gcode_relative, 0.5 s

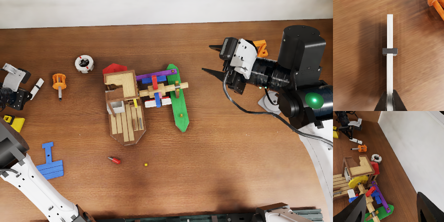R 348 -82 391, 51 78 -37, 84 -37 40, 47. L 454 498 24, 41 -26 -87, -42 -90 7, 4. Camera 19 32 914, 37 -2 -93, -4 -100 0

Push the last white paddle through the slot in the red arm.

T1 G91 G1 X0.7 Y0.0 Z-2.1 A-0.1 B0.5 C0.0 S47.7
T2 G91 G1 X30.9 Y-33.7 Z37.8 A7.5 B-7.8 C-9.3 S0.0
